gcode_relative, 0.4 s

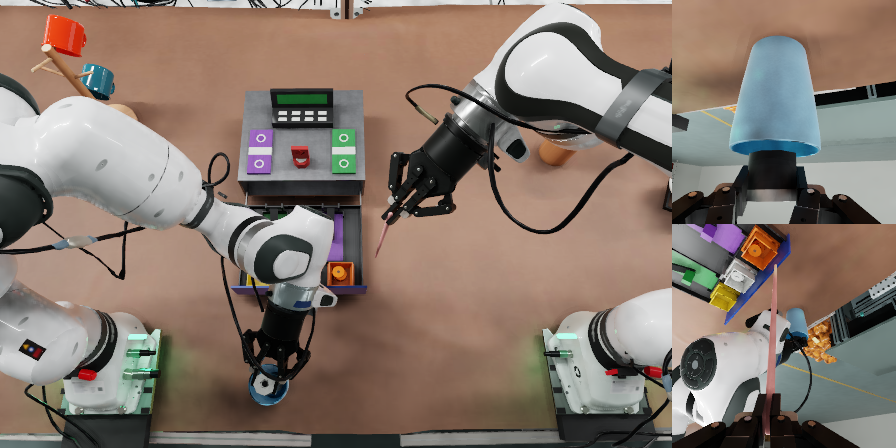R 161 -60 385, -47 59 -66, -77 -64 -1, 7. L -85 166 130, -80 28 -53, -33 -94 0, 40. Camera -99 22 1033, 36 1 -93, 0 -100 -1

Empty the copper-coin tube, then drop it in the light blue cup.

T1 G91 G1 X-0.2 Y0.4 Z-0.4 A-0.2 B0.0 C0.0 S0.0
T2 G91 G1 X-0.2 Y-0.9 Z-1.3 A0.0 B0.3 C0.0 S5.5
